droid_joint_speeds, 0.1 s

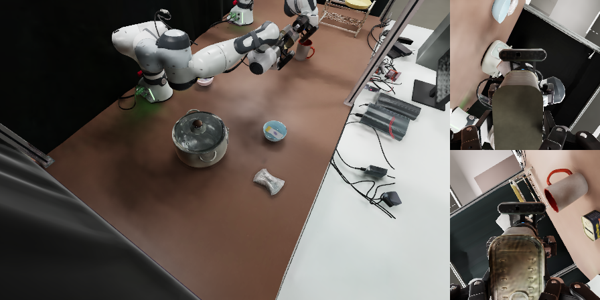R joints -33 81 83 -113 50 168 -18, 529 3 253, 2 100 -2, -48 -1 -87, 58. L joints -9 33 -16 -111 -102 106 27, 533 43 250, -4 -100 4, 48 2 88, 68. Camera 836 -1125 857, -29 46 -84, 85 53 0

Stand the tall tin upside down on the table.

[0.01, -0.07, -0.03, 0.00, -0.01, -0.01, 0.04, 0.81, 0.01, 0.04, 0.00, 0.05, 0.03, -0.05, 0.01, 0.70]
